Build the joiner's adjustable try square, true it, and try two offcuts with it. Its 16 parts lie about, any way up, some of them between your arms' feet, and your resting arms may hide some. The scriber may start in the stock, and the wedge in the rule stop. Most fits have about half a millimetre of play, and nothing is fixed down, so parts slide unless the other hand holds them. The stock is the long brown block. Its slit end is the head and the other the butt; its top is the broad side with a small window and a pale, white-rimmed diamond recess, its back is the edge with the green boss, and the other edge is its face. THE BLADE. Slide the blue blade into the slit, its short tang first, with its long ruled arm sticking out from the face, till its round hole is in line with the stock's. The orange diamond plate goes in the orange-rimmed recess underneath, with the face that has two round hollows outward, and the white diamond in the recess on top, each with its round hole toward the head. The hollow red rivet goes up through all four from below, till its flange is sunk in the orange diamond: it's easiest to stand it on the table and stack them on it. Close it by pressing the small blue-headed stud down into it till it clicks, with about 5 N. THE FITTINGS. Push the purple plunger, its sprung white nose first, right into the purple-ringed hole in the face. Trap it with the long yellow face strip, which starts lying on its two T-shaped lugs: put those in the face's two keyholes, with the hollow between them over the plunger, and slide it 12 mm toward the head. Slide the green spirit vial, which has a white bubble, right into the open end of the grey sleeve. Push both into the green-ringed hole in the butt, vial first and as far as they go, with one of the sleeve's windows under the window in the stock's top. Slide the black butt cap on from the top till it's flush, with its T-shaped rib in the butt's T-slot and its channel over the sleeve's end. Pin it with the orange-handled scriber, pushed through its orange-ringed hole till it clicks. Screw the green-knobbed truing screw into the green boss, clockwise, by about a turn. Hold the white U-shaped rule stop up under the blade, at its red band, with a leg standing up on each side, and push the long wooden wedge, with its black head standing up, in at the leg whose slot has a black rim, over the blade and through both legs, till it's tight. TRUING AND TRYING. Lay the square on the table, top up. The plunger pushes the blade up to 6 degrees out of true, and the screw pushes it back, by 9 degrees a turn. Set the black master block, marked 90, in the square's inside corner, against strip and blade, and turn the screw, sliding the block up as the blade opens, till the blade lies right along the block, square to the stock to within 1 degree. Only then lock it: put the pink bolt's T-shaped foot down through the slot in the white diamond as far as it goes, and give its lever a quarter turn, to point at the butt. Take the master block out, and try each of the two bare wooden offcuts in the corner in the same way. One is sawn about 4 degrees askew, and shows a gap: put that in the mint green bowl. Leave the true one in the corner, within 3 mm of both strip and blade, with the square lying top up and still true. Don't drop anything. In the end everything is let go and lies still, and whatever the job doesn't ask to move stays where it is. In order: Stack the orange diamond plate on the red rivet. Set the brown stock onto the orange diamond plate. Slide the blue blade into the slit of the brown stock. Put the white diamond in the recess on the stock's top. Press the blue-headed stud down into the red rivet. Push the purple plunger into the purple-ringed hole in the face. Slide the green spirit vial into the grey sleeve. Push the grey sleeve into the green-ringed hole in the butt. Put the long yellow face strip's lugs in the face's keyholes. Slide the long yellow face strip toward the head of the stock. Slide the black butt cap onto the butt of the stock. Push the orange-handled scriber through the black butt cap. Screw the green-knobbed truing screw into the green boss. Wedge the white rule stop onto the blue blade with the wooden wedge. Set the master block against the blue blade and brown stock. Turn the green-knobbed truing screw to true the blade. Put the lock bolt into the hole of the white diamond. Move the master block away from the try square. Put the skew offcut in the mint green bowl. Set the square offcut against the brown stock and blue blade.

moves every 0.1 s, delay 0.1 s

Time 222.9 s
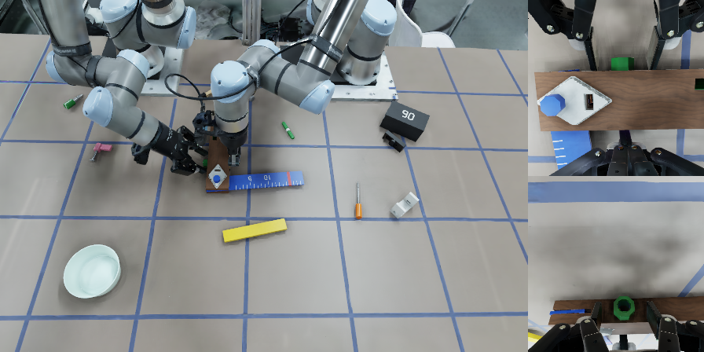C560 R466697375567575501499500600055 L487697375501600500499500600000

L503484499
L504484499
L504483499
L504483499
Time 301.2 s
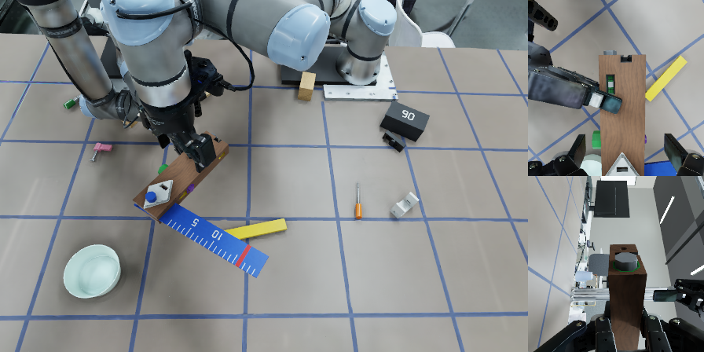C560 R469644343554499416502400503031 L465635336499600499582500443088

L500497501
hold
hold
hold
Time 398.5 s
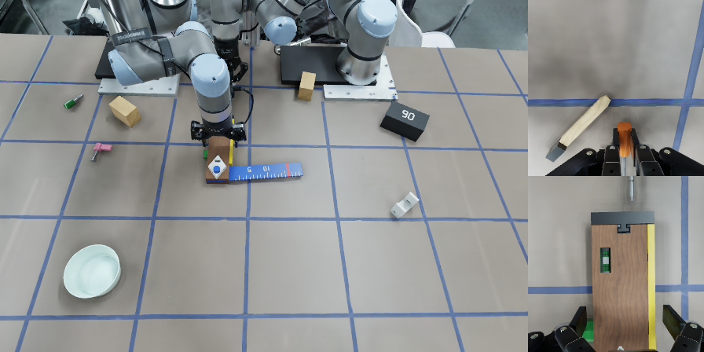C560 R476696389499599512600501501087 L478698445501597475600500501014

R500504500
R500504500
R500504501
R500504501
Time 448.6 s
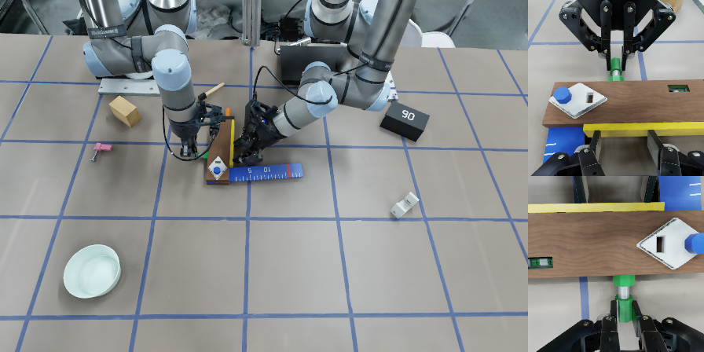C560 R456698381500600500500500400020 L486697383433574500500500600056

R500499503532500501490
R500499503532500501490
R500499503524500500514
R500499502517500500508
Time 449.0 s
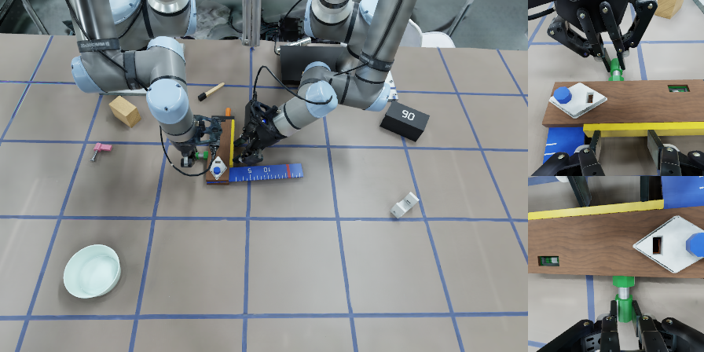C560 R456698382500596529500529404019 L486697383433574500500500600056

R500499502510500500508
R500499502506500500508
R500499500495500500500
R500499500486500500500
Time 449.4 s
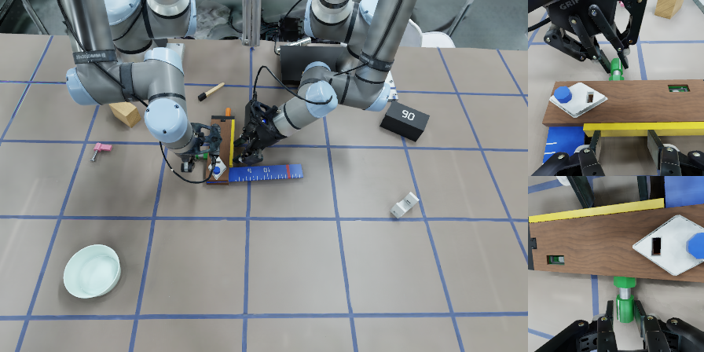C560 R456698382500593537500537407027 L486697383433574500500500600056

R500500500478500500500
R500499500473500500500
R500499500471500500500
R500498500469500499500
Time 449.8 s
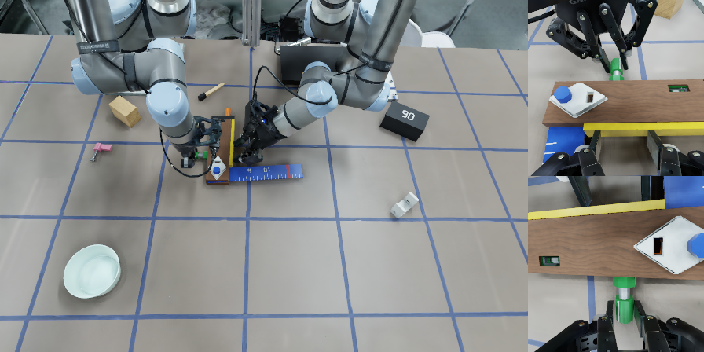C560 R456698382500598519500519402027 L486697383433574500500500600056

R500498500469500499500
R500498501468500499500
R500498501468500499500
R500497501468500499500
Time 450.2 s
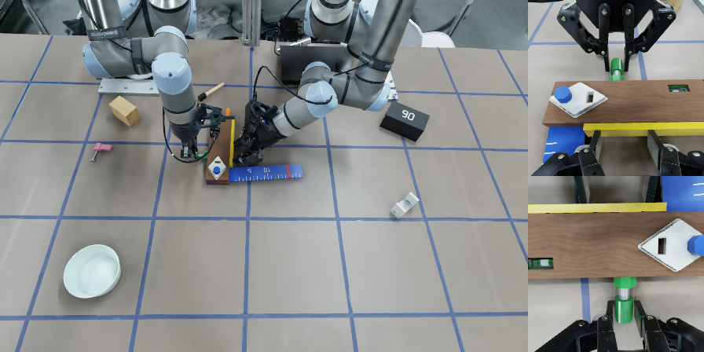C560 R456698382500600497500497400027 L486697383433574500500500600056

R500497501469500500500
R499497501469500500500
R499497501477500500500
R499498502484500500500
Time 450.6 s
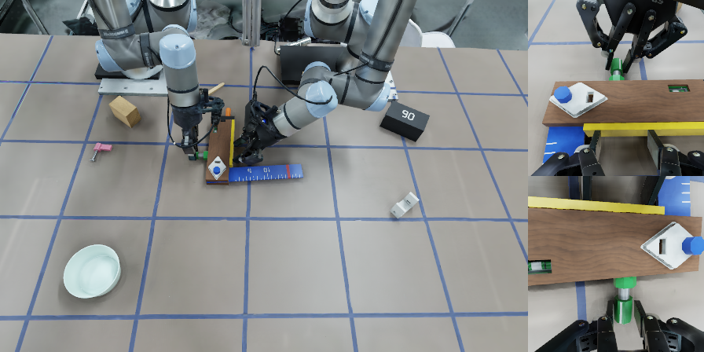C560 R456698381500596471500471404027 L486697383433574500500500600056

R500498502491500500500
R500498502495500500500
hold
hold
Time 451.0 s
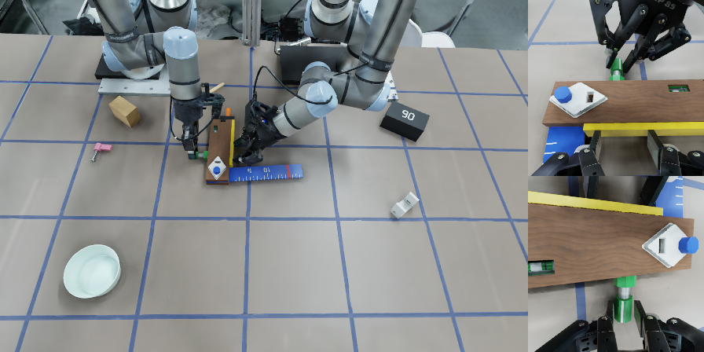C560 R456697382500592461501461408027 L486697383433574500500500600056

hold
hold
hold
hold
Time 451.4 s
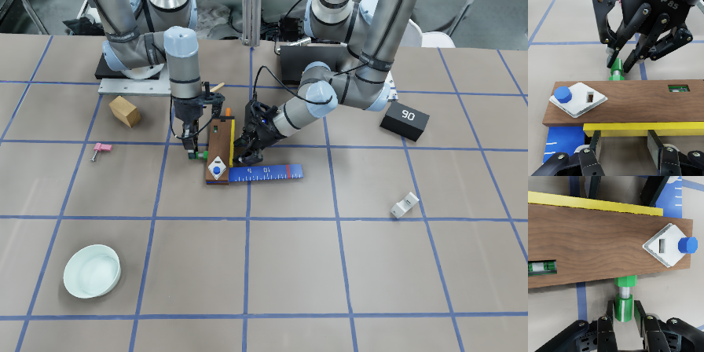C560 R456697382500592460501460408027 L486697383433574500500500600056

hold
hold
R499500498
R499500497500501499500
R499499497500501499472
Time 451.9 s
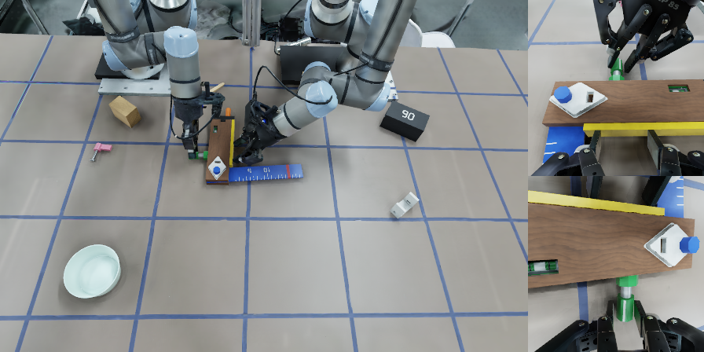C560 R456697382500592461500461408027 L486697383433574500500500600056

R499500498500501500472
R500500498500500500472
R500500499
R500500499508500500480
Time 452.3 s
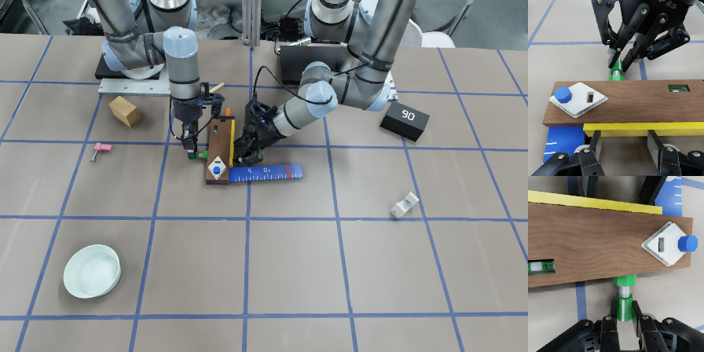C560 R456697382500592461500461408020 L486697383433574500500500600056

R500500500515500500480
R500500500522500500480
R500500501527500500490
R500500502529500500490
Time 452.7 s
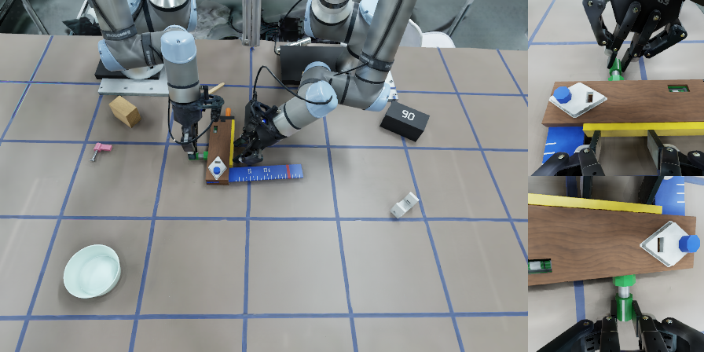C560 R456697381500595470500470405020 L486697383433574500500500600056

R500500503531500500490
R500500503531500500490
R500500504532500500490
R500500503532500501490
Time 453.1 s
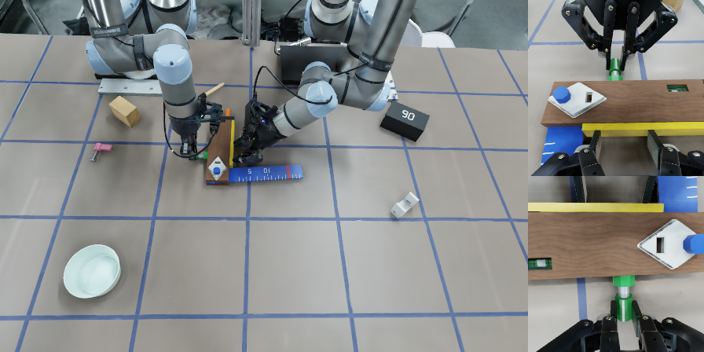C560 R456697381500600497500497400019 L486697383433574500500500600056

R500499503532500501490
R500499503532500501490
R500499503532501500490
R500500502524501500514
